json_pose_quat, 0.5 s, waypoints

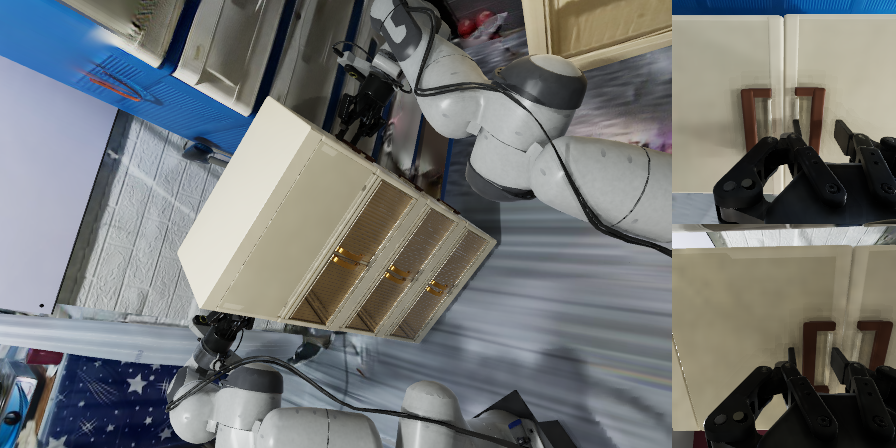R 649 68 727, -25 97 -1, -2 -2 -100, 42. L 525 552 730, 23 -97 1, 0 1 100, 42. Camera -139 -144 1373, 64 36 -67, -35 -64 -68
{"right": {"position": [0.649, 0.068, 0.727], "rotation": [0.696, -0.707, -0.083, 0.096], "gripper": 0.042}, "left": {"position": [0.525, 0.552, 0.730], "rotation": [0.706, 0.699, 0.079, 0.081], "gripper": 0.042}}

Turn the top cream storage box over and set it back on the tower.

{"right": {"position": [0.643, 0.074, 0.726], "rotation": [0.701, -0.702, -0.086, 0.091], "gripper": 0.000}, "left": {"position": [0.530, 0.538, 0.730], "rotation": [0.704, 0.699, 0.088, 0.086], "gripper": 0.000}}
